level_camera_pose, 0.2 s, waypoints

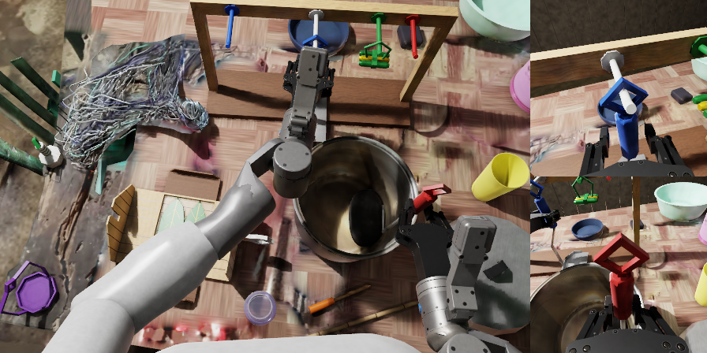R 249 719 219, 3 35 94, 100 7 -5, 22. L 88 735 502, 20 25 95, 98 0 -21, 44. Camera 967, 0 94 35, 100 0 0
R562680305503535594600507495022 L522684376520525595598500479044

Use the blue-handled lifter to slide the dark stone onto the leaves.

R562679305503534594600507495000 L522684376520525595598500479039
